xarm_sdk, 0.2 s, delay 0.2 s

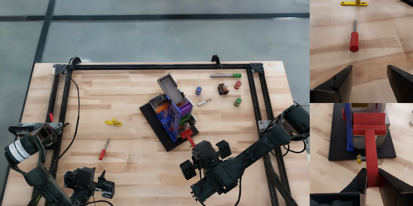R -65 -134 108, 66 33 -68, 47 -88 3, 12. L -134 235 61, 74 -24 -63, -24 -97 9, 38. Camera -310 11 1041, 43 1 -90, 0 -100 -1
right.set_servo_cartesian([-64.8, -134.4, 108.3, 177.7, -47.0, 29.6])
right.set_gripper_position(124)
left.set_servo_cartesian([-133.7, 235.3, 60.6, 171.5, -50.4, -7.3])
left.set_gripper_position(406)

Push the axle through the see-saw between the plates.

right.set_servo_cartesian([-64.8, -134.5, 108.3, 177.5, -47.1, 29.9])
right.set_gripper_position(0)
left.set_servo_cartesian([-125.0, 241.9, 61.9, 175.4, -56.4, -10.1])
left.set_gripper_position(401)
